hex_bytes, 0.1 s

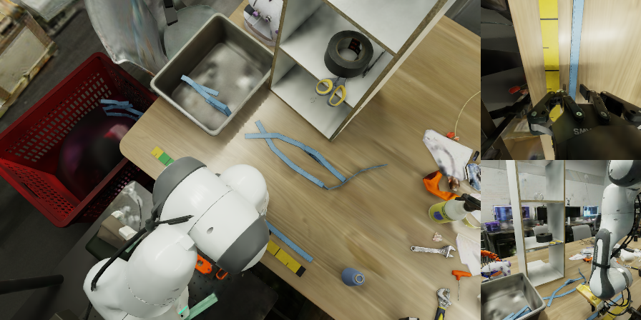R 45 1297 147, 0 100 -1, 64 1 76, 35. Camera 1320, 1 97 24, 100 -1 0

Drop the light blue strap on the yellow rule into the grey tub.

8007FD81A800800800908
